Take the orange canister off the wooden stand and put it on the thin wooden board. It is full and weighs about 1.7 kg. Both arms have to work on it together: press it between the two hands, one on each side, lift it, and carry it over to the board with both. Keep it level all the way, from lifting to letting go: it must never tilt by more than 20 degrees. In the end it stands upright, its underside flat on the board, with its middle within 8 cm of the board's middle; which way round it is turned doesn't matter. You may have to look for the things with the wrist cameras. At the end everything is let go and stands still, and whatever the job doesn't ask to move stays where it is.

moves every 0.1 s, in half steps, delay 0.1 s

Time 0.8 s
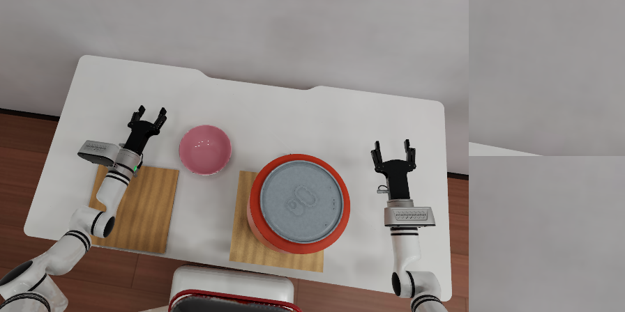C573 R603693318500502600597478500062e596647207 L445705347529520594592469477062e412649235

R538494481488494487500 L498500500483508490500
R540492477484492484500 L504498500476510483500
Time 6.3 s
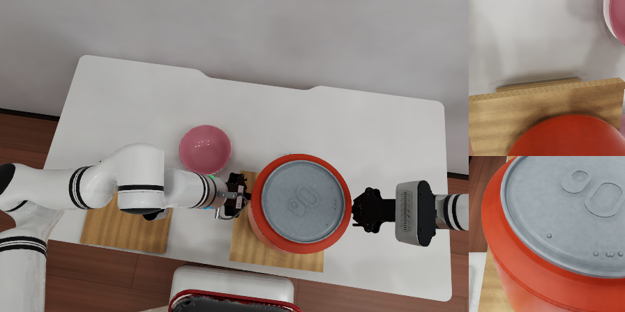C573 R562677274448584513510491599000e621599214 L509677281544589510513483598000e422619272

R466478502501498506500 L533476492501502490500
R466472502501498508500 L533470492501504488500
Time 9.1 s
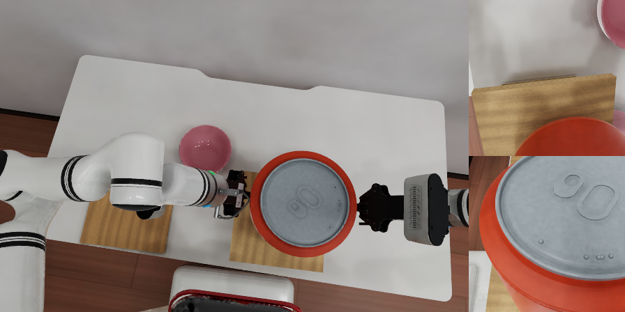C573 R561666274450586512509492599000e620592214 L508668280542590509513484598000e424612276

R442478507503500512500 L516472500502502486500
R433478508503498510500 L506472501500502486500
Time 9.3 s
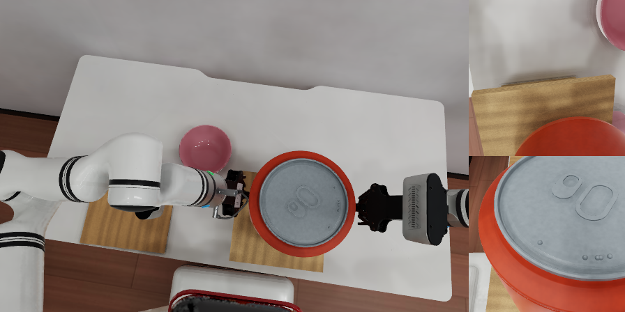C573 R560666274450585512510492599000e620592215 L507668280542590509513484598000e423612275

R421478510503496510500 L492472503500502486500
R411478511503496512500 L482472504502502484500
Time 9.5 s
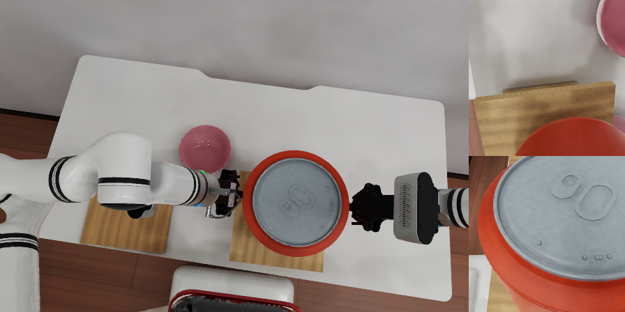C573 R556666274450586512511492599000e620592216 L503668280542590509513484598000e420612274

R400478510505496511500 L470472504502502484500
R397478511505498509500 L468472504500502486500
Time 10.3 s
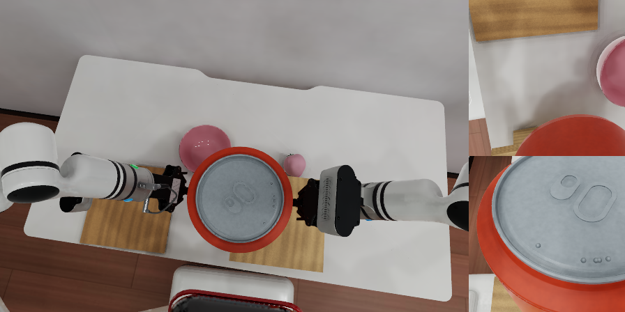C573 R527666276450586511510493599000e612593236 L474667282542590508515484598000e394611256

R389474512505498511500 L465478506500498486500
R387472512508496513500 L464478504500500486500
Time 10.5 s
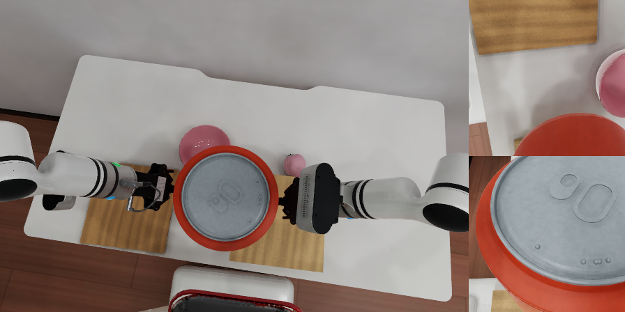C573 R522666276451586511511493599000e609593240 L469667283543590508514484598000e391610252

R383472512508496515500 L462480505500500486500
R383470512506496515500 L462480503501498488500
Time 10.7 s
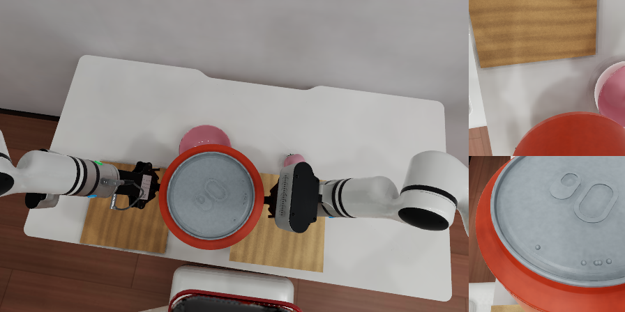C573 R515666277451587512511493599000e604593246 L462666283543590509515483598000e387610246

R383468512506496515500 L462480501499498488500
R383468512506496515500 L462480501499500488500
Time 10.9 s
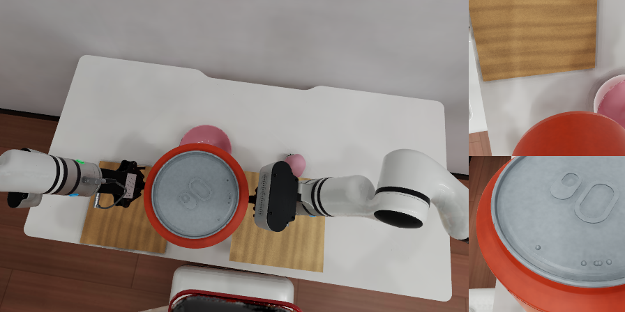C573 R508667277452587512511493599000e599593251 L455666284543590509514483598000e384609241

R382468510506496515500 L462482501498500486500
R382468510504496516500 L462482501500500486500
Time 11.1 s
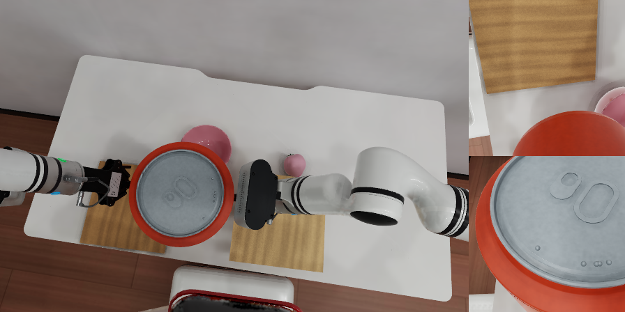C573 R500667278452587512511492599000e593593256 L447666285543590509514483598000e383608236

R382468510504496516500 L464482500501500488500
R382470508504496516500 L464482502499502488500
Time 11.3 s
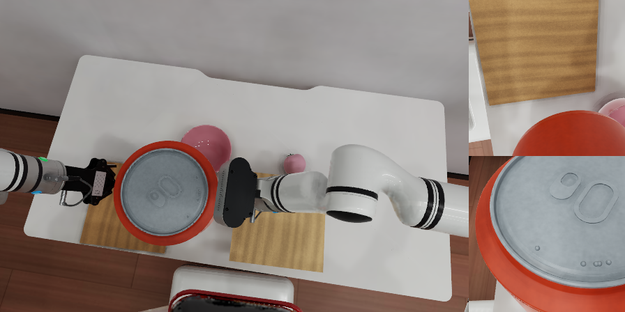C573 R493667279452587512511492599000e586593260 L440666285543590510513483598000e381608233

R384470506504496516500 L466484500498502486500
R384470506504496516500 L466484500500500486500
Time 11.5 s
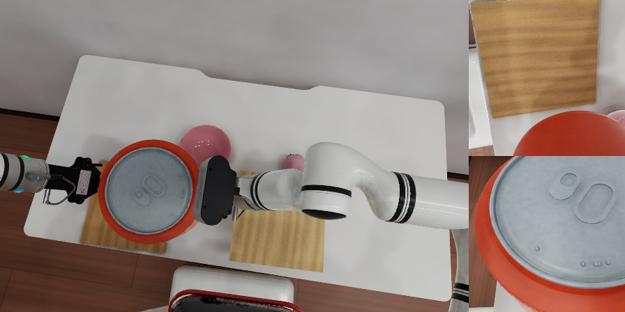C573 R485667280452587512510492599000e579594263 L432667286543590509514483598000e381607230

R384470506504496516500 L466484502501500488500e494484485
R384472508504498516500 L466486502501502488500e495484493
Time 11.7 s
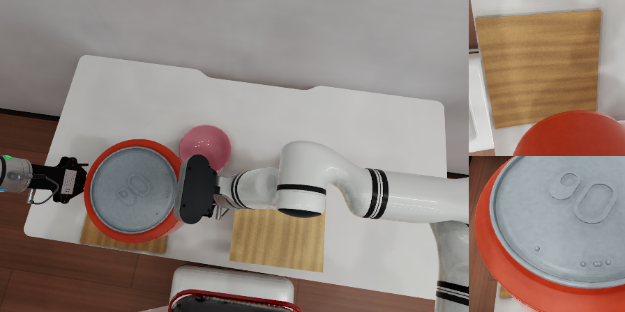C573 R478668280452587512510492599000e572594265 L425667286543590510513483598000e380606228

R382476506504498516500 L466490502500502486500
R382476506504498516500 L466492502498502486500
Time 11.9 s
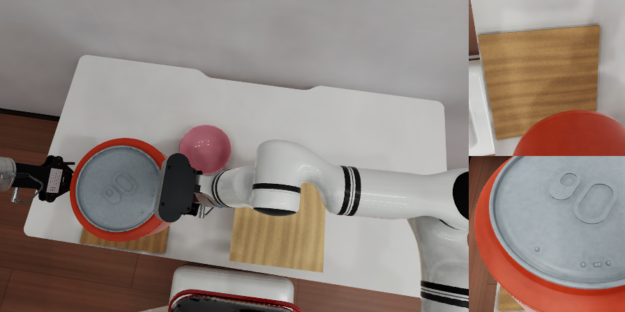C573 R471668281452587512510492599000e564594266 L418668286543590510513483598000e380605227

R386484504502498518500 L468502504499502488500
R388494506502498518500 L472512505501502490500
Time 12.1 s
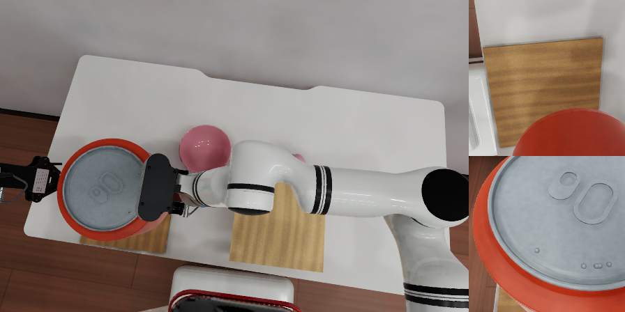C573 R462671282452587513510491599000e556596267 L409669287544590509513484598000e380605227

R404510504502496518500e445518495 L486530504501502490500
R418522502502496518500 L500544502501504488500
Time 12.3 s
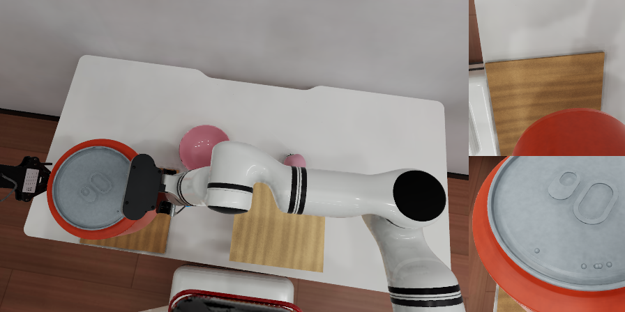C573 R458674282452587512510491599000e551597266 L405672287543590509512484598000e380605228

R436532500502498516500 L516552502501504488500
R444530501502498516500 L527550503501502488500
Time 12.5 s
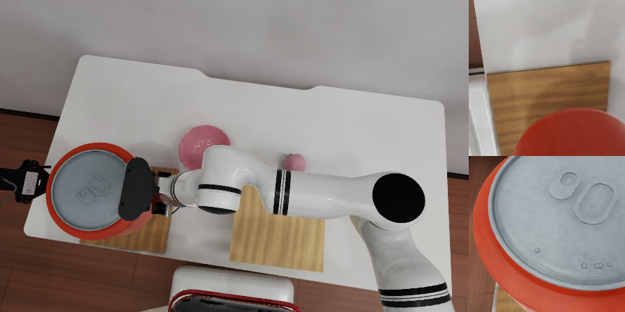C573 R455680282452587512509491599000e548600266 L402679287543590509512484598000e380608229

R450508500502498516500 L535528504503504488500
R452500502502500518500 L535520506503504488500
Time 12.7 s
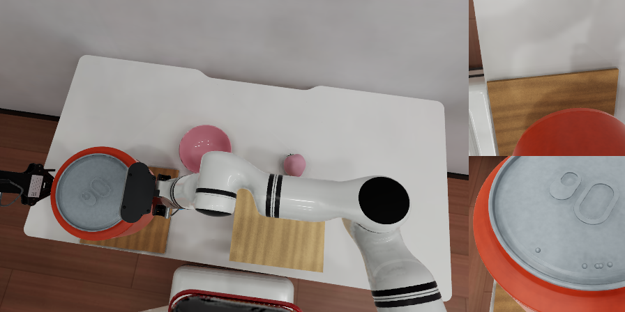C573 R454686282453587512509491599000e546603265 L401685287543590509512484598000e381611229

R450498500502500518500 L535518506503504490500
R451500498500498518500 L538520501501504490500
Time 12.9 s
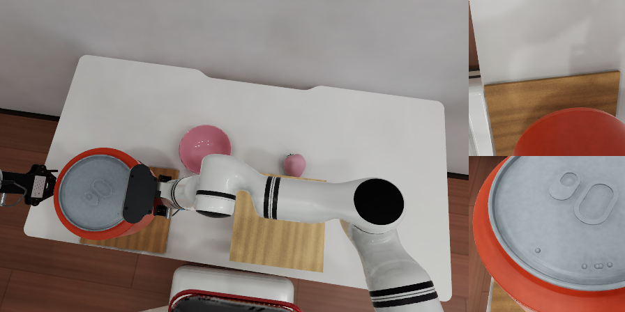C573 R454689283452587513509491599000e546605265 L401688287544590509512484598000e382613229

R449490498500498518500 L538508501501504490500
R450484500502500518500 L538504501501504488500
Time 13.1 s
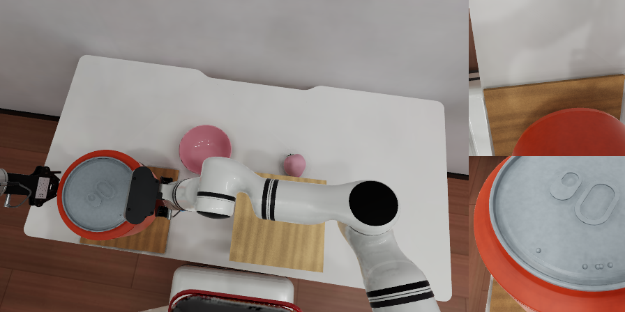C573 R454692282452587512509491599000e545607265 L401691287543590509512484598000e382614229

R448480500502498518500 L537502504503504488500
R450480500502498518500 L539502503503504488500
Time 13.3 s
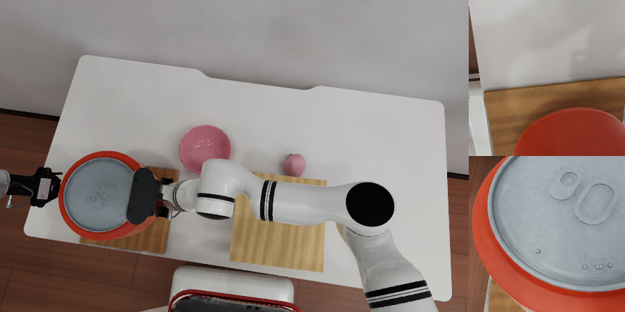C573 R454695283453587513509491599000e545609264 L401693287543590509512484598000e382615229

R449480498500500518500 L539500503503504488500
R449476498500498518500 L536498502501504488500
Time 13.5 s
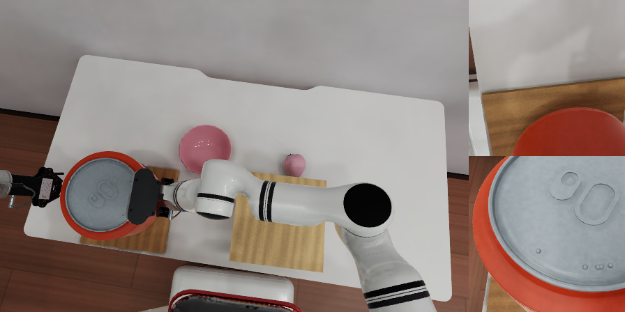C573 R454696283453587513509491599000e545609264 L401694287543590510512484598000e383616229

R451476498502498518500 L536498502501504488500
R452476500502500518500 L539498503501504488500
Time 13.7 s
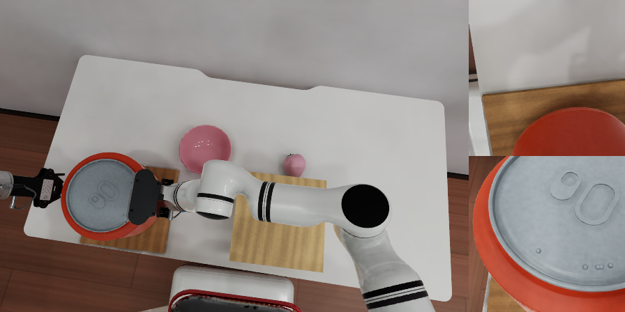C573 R454697283453587513509491599000e544610264 L401695287543590509512484598000e383617229

R451472498502498518500 L538494501501504488500
R451468496500498518500 L539488503503504490500
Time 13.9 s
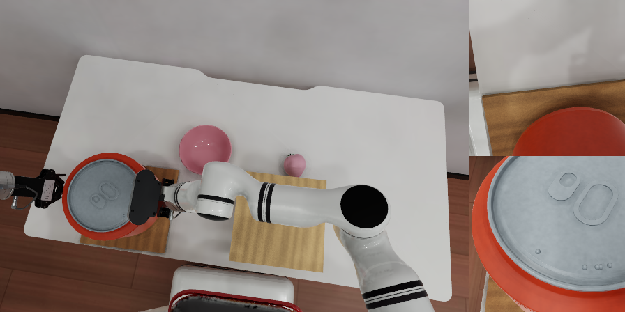C573 R454698283453587513510490599000e544611264 L401696287544590509512484598000e383617230

R449466498500498518500 L539484505503504490500
R449464498500498518500e496490500 L537484504503504488500
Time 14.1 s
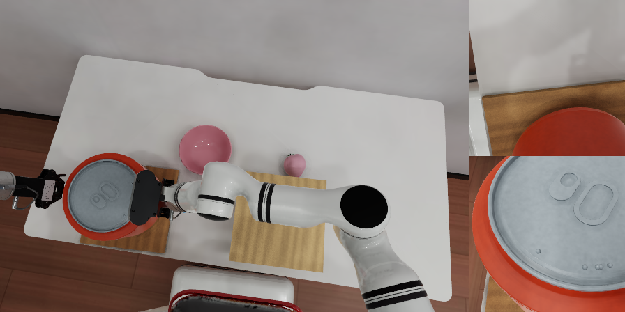C573 R454698283453587513509491599000e544611264 L401697287543590509512484598000e383617230

R449464498500498518500e496490502 L537486504501504488500
R452462502502498518500 L539484503501504488500
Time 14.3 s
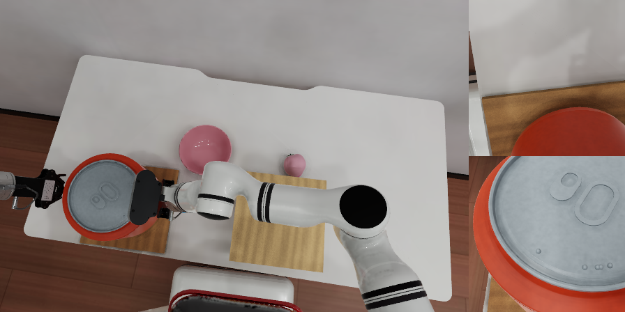C573 R453698282452587512509492599000e544610264 L400697287543590509512484598000e383617230

R454464504504500518500 L541484503501504488500
R452464502504500518500 L540484501501504488500
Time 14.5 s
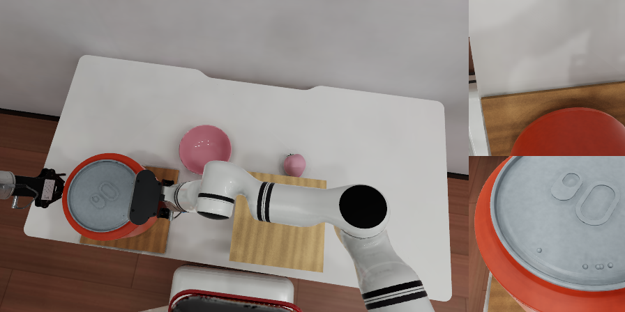C573 R453698282452587513510491599000e544610264 L400697287543590509512484598000e383617230

R452464500502496516500 L540484501501504488500
R452462500502496516500 L540484501501506488500
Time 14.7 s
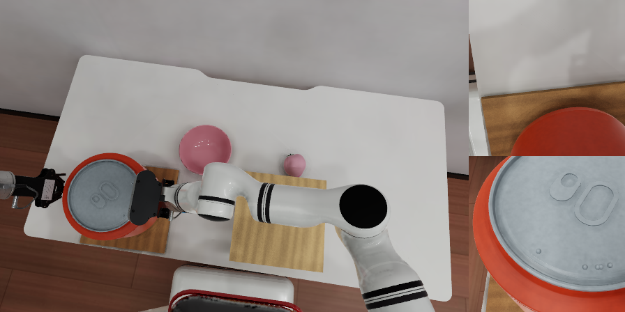C573 R453698283452587513510491599000e544610264 L400697287543590509512484598000e383617230

R451462498500500518500 L540484501503506488500
R453464498502500518500 L540484499501504488500
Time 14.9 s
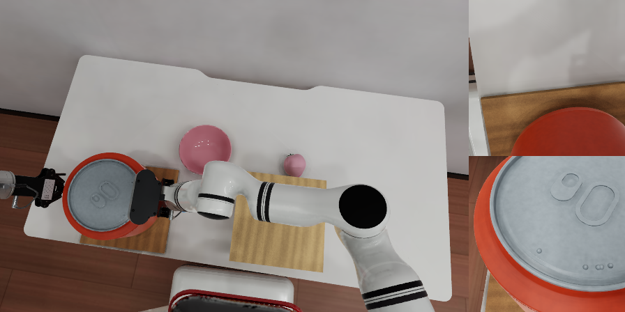C573 R453698283452587513509491599000e544610264 L400697287543590509512484598000e383617230

R453464498502498516500 L540484499501504488500
R454464500502498516500 L540484501501504488500
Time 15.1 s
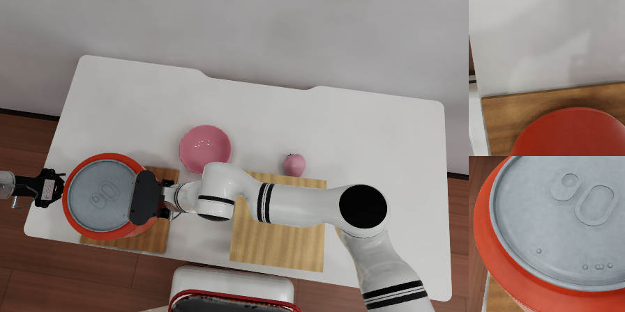C573 R453698282452587513510491599000e544610264 L400697287543590509512484598000e383617230

R453466498500498518500 L540488499503506488500
R455468495502498518500 L542490499503506488500
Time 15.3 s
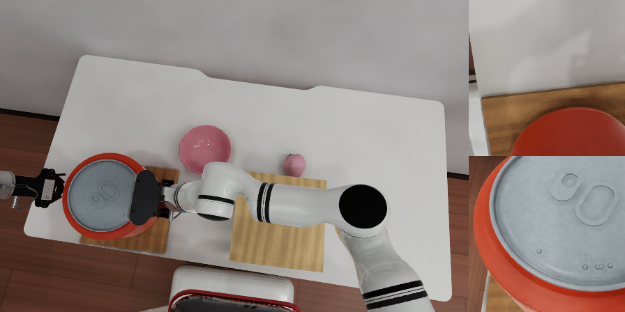C573 R454698283452587513509491599000e544610264 L401697287543590509512484598000e383617230

R455470495500498516500 L540492497501504488500
R455470495502498516500 L540492499501504488500
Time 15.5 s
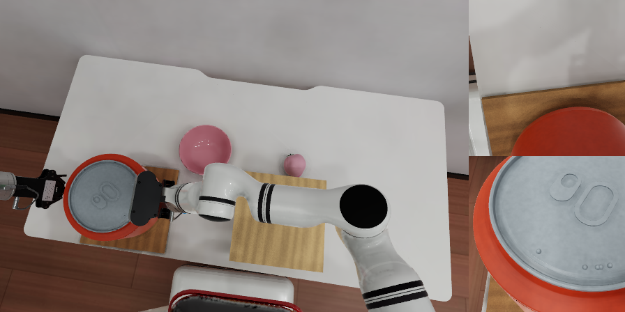C573 R454699282452587513509491599000e544610264 L401697287543590509513484598000e383617230

R455472497500500518500 L540494499501504488500
R455474493502496518500 L538494499501504488500
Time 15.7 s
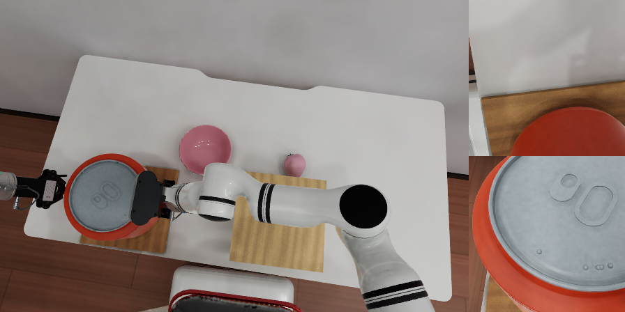C573 R454699282452587513510491599000e545610264 L401698287543590509512484598000e383618230

R455474495500498516500 L536494500501504488500
R500500500500500500500 L500500500500500500500
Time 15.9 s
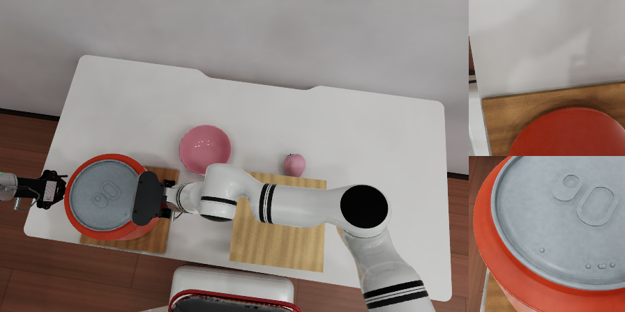C573 R454699283451586513510490599000e545611264 L401698287543590509512484598000e383618230

L500500500
R496498498 L502498502
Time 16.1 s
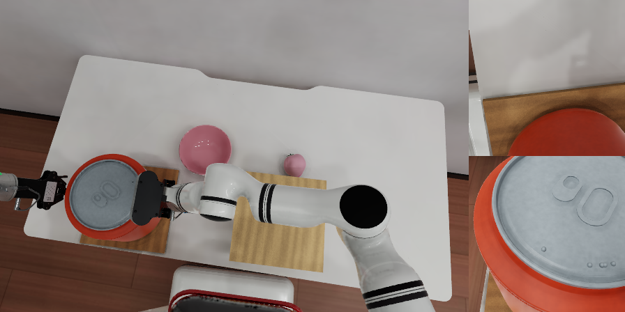C573 R454699283451586513510491599000e545610264 L401699287543590509512484598000e383618230

R496498500
R510498499500500498500 L488500501500500502500
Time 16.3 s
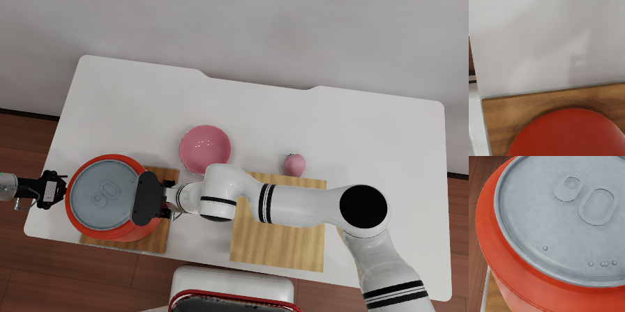C573 R454699282452587513510491599000e545610264 L401699287544590509512484598000e383618230

R524498497500500496500 L474500503501500506500
R544488497499500490540 L454492506501500510540
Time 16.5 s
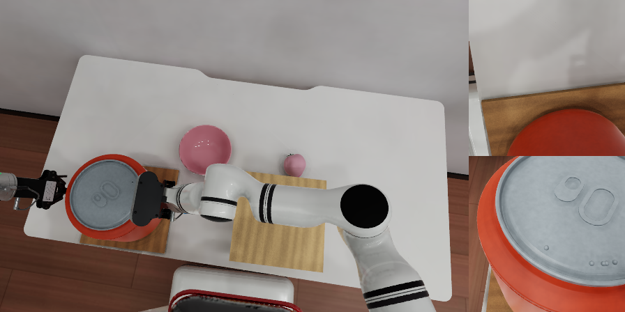C573 R455699282452587513510491599000e546609264 L399699287543590509513484598000e383617230

R556480497498500486540 L442484507502500514540
R550460498500500486540 L446464505502500516540
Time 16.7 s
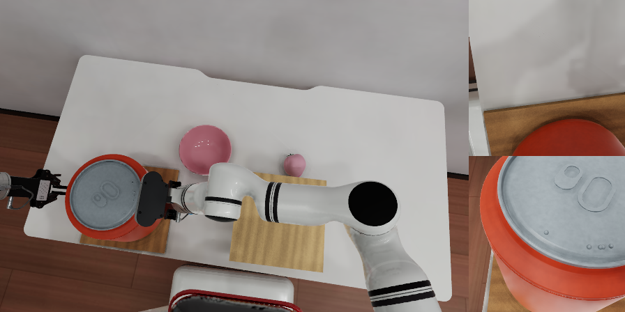C573 R460698281456589512509491599018e547607265 L395698288540591510513484598017e383616231

R542444497501500488533 L454450504502500514535
R528430499501498492520 L464436502501500510522
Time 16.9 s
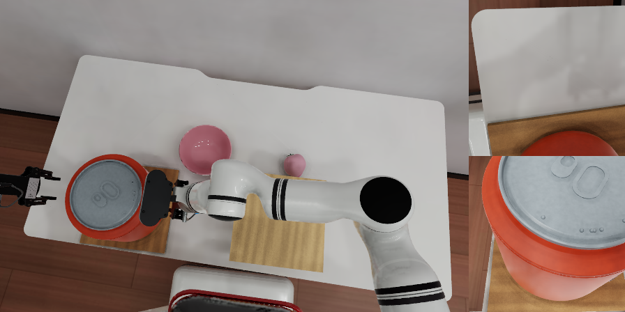C573 R465694281460591512509491599047e549603266 L390694288535593511514484598045e382613231

R522426499499500494509 L472430501499500508511
R512434501 L482436502
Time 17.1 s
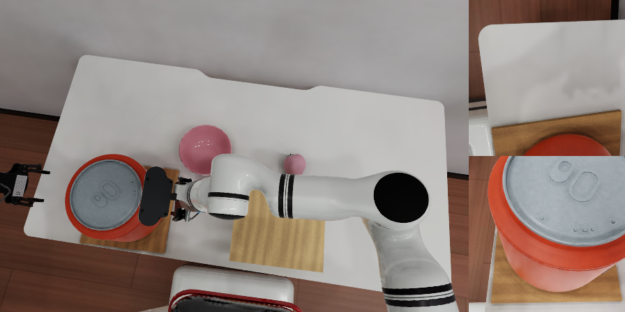C573 R467687281463592512509491599060e550597266 L387687288532594510514484598060e381609231

R508446501 L490444503
R504470500 L496470500
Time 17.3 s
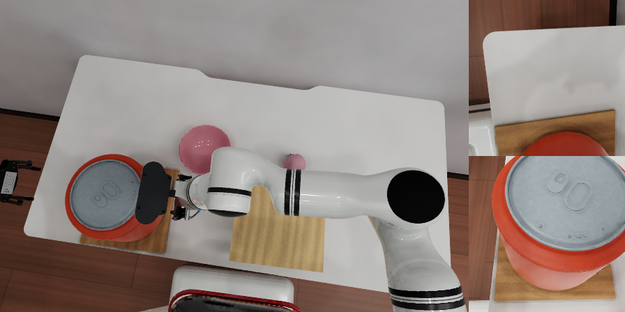C573 R469679281463592511509491599061e551593266 L385680288531594510515485598061e380605231

R500488500 L498488502
L498498500
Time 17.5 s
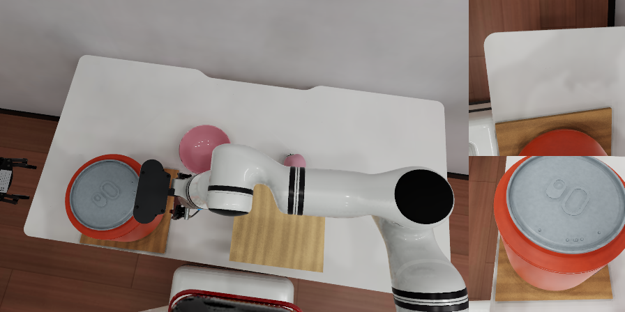C573 R468678281463592512509491599061e552592266 L385679289531594510515484598061e380604231

hold
hold
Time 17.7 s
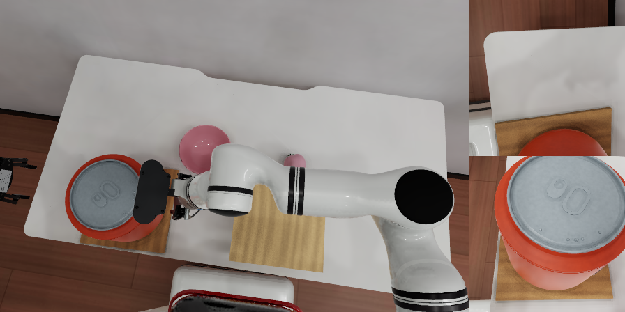C573 R469678281463592511509491599061e552592266 L385679289531594510515484598061e380604231

hold
hold
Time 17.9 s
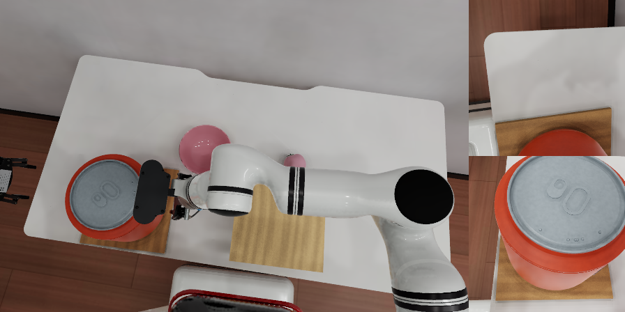C573 R469678281463592512509491599061e552592266 L385679289531594510515484598061e380604231

hold
hold
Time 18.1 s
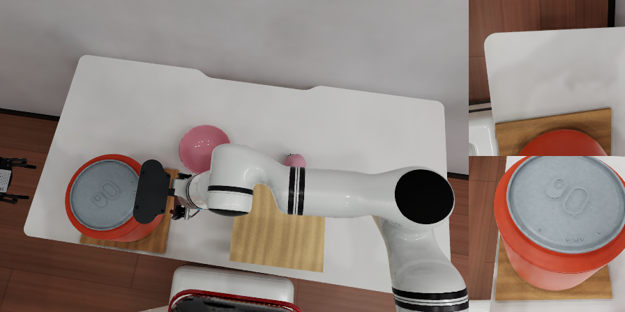C573 R469678281463592512509491599061e552592266 L385679289531595510515484598061e380603231

hold
hold
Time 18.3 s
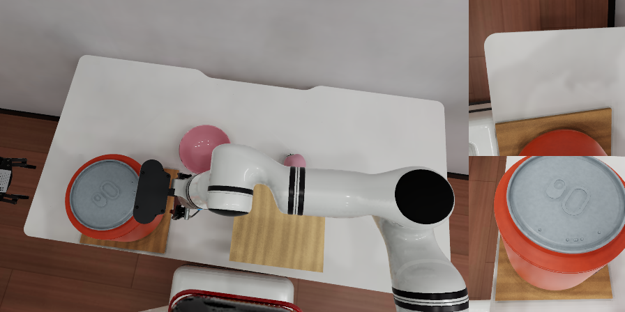C573 R469678281463592512509491599061e552592266 L385679289531595510515485598061e380603231

hold
hold
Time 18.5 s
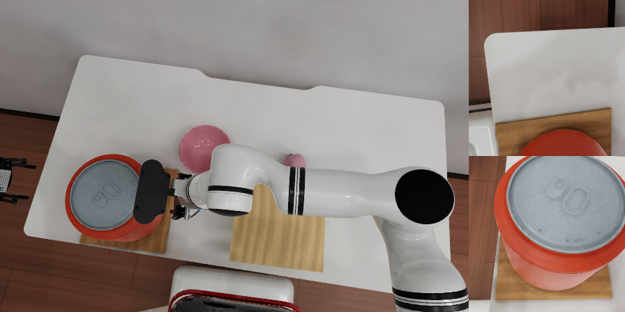C573 R469678281463592512509491599061e552592266 L385679289531595510515485598061e380603231

hold
hold
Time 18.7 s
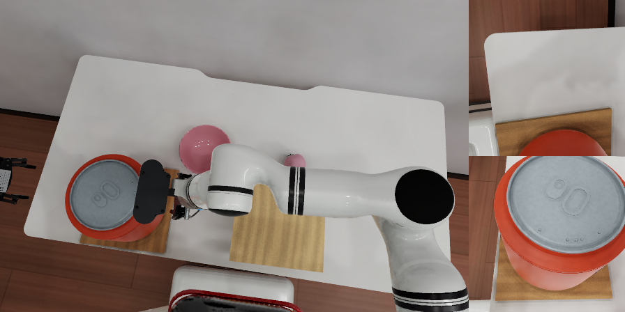C573 R469678281463592512509491599061e552592266 L385679289531595510515485598061e380603231

hold
hold
